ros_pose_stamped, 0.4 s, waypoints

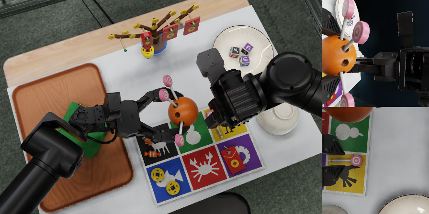R 334 -116 60, 0 0 -100, 39 -92 0, 21. L 343 -22 120, 17 -96 -21, -99 -17 0, 76. Camera 150 39 877, 26 0 -96, -1 -100 0
right_pose: {position: {x: 0.3336, y: -0.1165, z: 0.0599}, orientation: {x: 0.980, y: 0.198, z: 0.002, w: 0.000}}
right_gripper: {position: 0.0208}
left_pose: {position: {x: 0.3427, y: -0.0216, z: 0.1196}, orientation: {x: 0.595, y: -0.502, z: 0.481, w: 0.403}}
left_gripper: {position: 0.0757}

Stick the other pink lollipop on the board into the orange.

right_pose: {position: {x: 0.3320, y: -0.1174, z: 0.0364}, orientation: {x: 0.980, y: 0.199, z: 0.002, w: 0.003}}
right_gripper: {position: 0.0216}
left_pose: {position: {x: 0.3429, y: -0.0215, z: 0.1197}, orientation: {x: 0.599, y: -0.498, z: 0.481, w: 0.403}}
left_gripper: {position: 0.0345}
